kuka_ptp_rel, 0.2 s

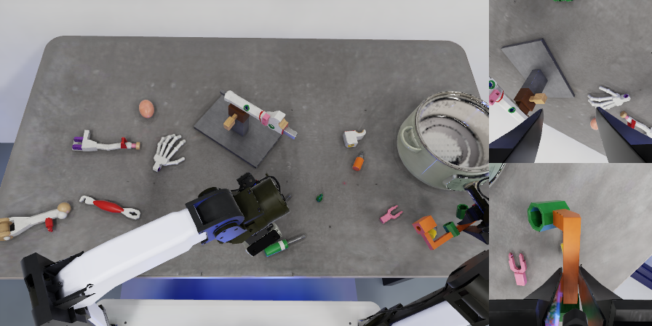R joints -50 101 81 -70 -15 10, 235 -518 107, 14 17 -98, -85 -48 -21, 12. L joints -64 98 98 -71 -33 86, 262 17 232, 57 3 -82, -50 81 -32, 45. Camera -1 4 928, 43 -2 -90, 0 -100 2

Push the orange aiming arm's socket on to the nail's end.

R: PTP_REL {A1 3.24, A2 -4.92, A3 -2.81, A4 -6.36, A5 0.11, A6 9.85}
R: GRIP(0.0)
L: PTP_REL {A1 -6.17, A2 2.87, A3 -6.00, A4 13.22, A5 -9.39, A6 -3.57}
L: GRIP(45.1)
